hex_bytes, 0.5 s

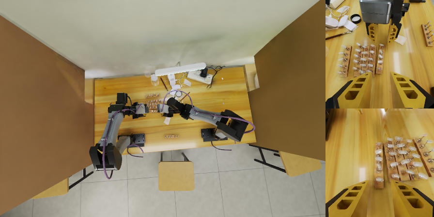R -6 853 103, -70 71 2, 3 0 100, 35. L -117 799 96, 72 69 7, 11 -1 -99, 30. Camera 893, 0 99 14, 100 0 0

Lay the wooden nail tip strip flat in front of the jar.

77F7FC87F800800800A30800800800800800800AC1
